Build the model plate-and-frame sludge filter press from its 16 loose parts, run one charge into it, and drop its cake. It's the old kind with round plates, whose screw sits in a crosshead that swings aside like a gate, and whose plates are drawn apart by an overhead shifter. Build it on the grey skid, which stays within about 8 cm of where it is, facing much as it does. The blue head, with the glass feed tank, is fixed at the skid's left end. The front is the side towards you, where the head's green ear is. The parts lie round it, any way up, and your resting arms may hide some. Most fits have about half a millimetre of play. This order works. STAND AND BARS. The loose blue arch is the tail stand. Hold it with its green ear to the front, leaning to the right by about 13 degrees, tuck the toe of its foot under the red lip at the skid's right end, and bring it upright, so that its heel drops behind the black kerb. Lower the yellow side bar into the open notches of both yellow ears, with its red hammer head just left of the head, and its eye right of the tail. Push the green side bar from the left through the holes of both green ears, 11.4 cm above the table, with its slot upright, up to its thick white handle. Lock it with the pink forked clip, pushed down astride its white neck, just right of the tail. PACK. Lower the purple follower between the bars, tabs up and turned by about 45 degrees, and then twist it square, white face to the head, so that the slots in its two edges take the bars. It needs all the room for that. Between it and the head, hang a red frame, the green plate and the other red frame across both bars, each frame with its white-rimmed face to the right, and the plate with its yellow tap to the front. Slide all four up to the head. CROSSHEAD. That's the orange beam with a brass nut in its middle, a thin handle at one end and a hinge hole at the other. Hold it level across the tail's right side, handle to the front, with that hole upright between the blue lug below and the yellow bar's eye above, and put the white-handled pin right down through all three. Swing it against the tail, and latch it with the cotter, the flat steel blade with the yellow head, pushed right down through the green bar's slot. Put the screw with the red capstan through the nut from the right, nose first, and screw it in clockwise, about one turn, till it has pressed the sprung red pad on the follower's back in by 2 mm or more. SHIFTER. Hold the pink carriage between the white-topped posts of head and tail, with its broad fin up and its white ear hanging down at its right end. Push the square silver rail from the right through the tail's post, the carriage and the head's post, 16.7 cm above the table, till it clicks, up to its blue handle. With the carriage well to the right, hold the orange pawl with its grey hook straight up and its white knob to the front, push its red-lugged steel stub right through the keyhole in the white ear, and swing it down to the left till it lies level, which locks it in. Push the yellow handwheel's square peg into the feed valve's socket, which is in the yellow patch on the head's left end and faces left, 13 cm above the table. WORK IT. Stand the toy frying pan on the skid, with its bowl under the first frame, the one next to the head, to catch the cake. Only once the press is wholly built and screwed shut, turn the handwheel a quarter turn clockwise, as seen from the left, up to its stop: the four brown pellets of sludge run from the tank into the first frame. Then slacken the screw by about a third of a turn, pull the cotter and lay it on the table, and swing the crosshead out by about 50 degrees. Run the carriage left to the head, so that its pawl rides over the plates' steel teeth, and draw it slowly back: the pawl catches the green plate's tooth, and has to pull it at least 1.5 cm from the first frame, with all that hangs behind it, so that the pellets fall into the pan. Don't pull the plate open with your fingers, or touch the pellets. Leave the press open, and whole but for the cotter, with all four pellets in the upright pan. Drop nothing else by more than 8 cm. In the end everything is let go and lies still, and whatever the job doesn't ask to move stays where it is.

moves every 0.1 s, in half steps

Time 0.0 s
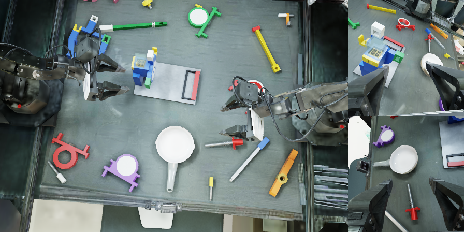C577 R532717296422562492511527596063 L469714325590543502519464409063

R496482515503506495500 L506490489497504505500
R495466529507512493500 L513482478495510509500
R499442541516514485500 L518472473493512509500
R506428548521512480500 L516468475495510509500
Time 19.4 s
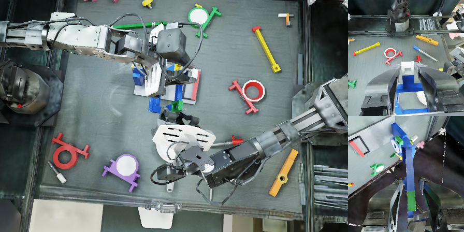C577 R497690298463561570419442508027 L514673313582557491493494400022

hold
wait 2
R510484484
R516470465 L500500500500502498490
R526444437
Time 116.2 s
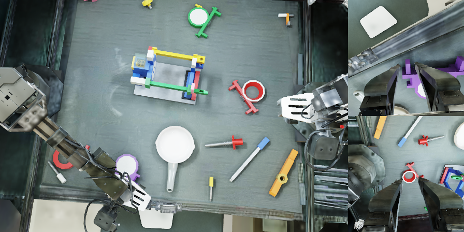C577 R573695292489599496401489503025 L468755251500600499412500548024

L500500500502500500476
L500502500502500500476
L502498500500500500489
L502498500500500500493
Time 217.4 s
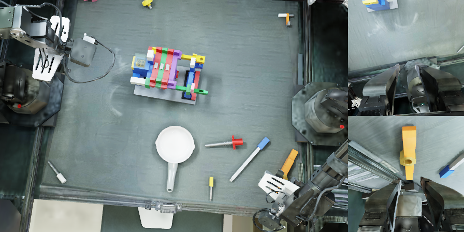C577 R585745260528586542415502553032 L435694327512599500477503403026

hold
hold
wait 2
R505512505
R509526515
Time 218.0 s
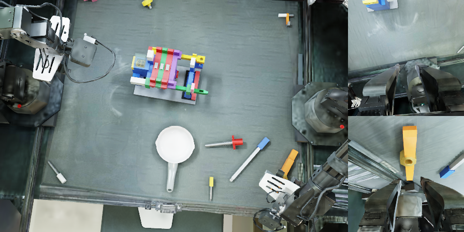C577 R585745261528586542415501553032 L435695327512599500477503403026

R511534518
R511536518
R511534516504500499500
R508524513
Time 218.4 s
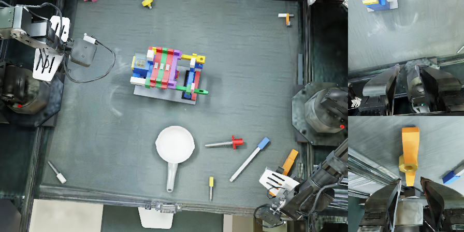C577 R586750263527587541415501553032 L435695327512599500477503403026

R508522513
R508520513
R508522511
R506520511
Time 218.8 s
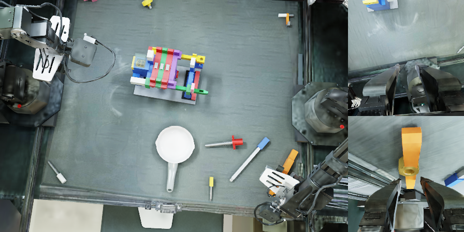C577 R587753264527587542415501553032 L435695328512599501477503403026

R506518509
R506516509
R508518511
R506514509
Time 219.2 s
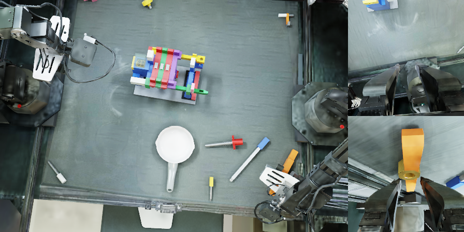C577 R588755265527587542415501553032 L435695328512599501477503403026

R505510507
R503506506
R503506506
R503508506
R503506506
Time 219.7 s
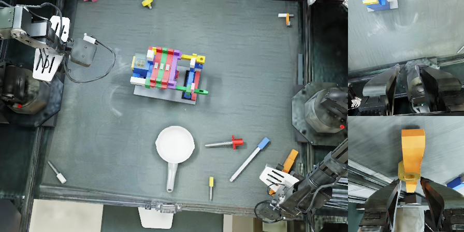C577 R588756266527587542415501553032 L435695328512599501477503403026

R503504506
hold
hold
hold
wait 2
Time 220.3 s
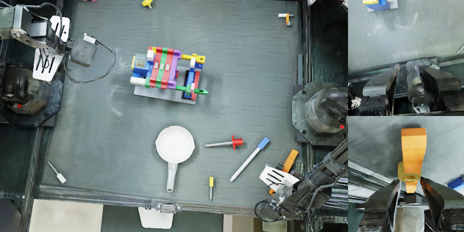C577 R589756266528586543415501553032 L435695327512599501477503403026

R498500500498500500467
R500500500500500500467
R498500498498500500481
R500500498498500500483
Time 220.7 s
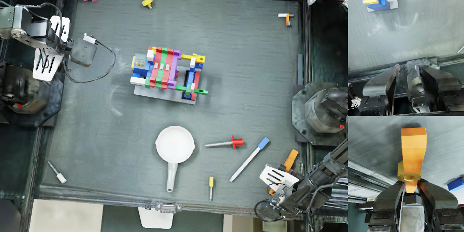C577 R589756266528586543415501553018 L435695327512599501477503403026

R500498500500500500483
R500500498500500500483
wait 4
R500478500 L513506482499506504500
R498456500 L522512464497510509500
R488426498494504503490 L538520437496518515500
R475406496489510508490 L545522418497522517500
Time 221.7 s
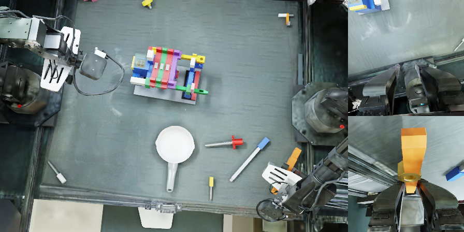C577 R588749267528586542416501554018 L439698320504600499470500405026

R454388504480522515490 L543532392498526523500
R437378512473532523490 L538540374500528524500
R432374530468538528490 L524546364504530524500
R436372539467540532490 L512550364506528521500
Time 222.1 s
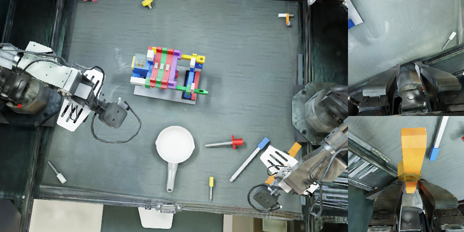C577 R579729271522595524428500569018 L444707299488599501454495411026

R446372552469540533490 L496554365508526521500
R455374558471538535490 L482558369509526519500
R469386560475536534490 L465560374511526516500
R481398558479532534490 L455560378513526516500
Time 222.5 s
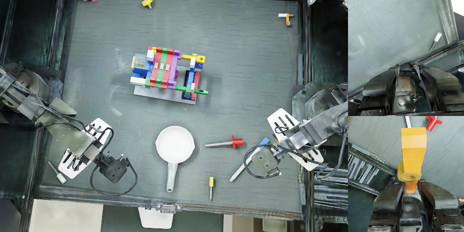C577 R573708282506600504446499584018 L439719276475596511441494419026

R492416550483526529490 L443564388514524514500
R497428543486522525490 L434566393516524512500
R497444533491518520490 L431564412513520508500
R498454525492514515490 L433560428513518506500
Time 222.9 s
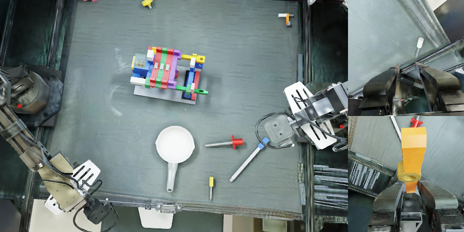C577 R574698289494600498457499590018 L428731261470592525432497427026

R496470513495508509490 L445550450509514505500
R493482505497504505490 L453544463507510503500
R492490499 L471536483
R491492497 L481530497
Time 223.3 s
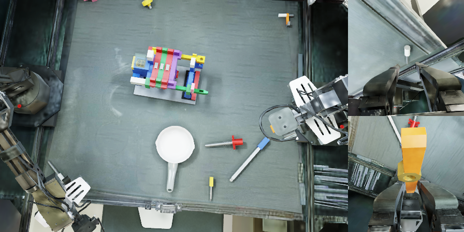C577 R574696291491599496460500592018 L419742254470590532426499432026

R491492497 L493516505
R489492498 L497504505
R492494499 L496496503
R496498499 L498494500
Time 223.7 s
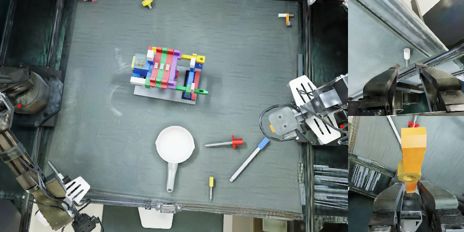C577 R574695291490599496460500592018 L419744254470590532426499432026

L498492502
L498492502
L498492500
L500492500
L500494500
L502494500
L502494500
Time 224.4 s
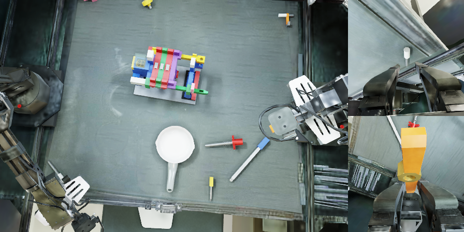C577 R573695291490599495460500592018 L418744254469590532427499432026

L500496500
hold
hold
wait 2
L497512505
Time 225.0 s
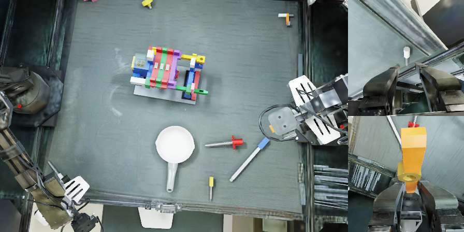C577 R573695291490599495460500592018 L418743254470590532427499432026

L489526508500502500500
L487538510
L486538511
L486538511502504502500
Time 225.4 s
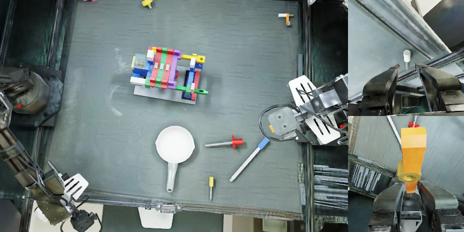C577 R573695291490599495460500592018 L416748256470590531427499432026

L491528508
L491526510
L491526510
L491528510
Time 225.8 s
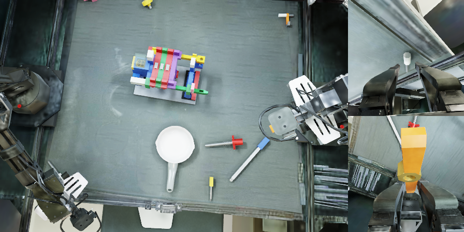C577 R573695291490599495460500592018 L416750257471590531427499432026

L491528508
L493524505
L493524507
L493524507
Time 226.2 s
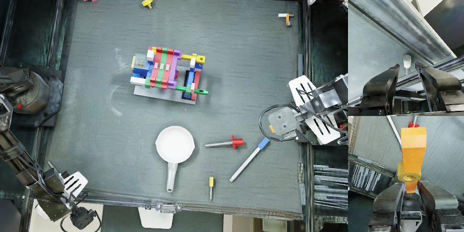C577 R573695291490599495460500592018 L415753258471590531427499432026

L493522507
L493516505
L495514505
L495512505
L495512505
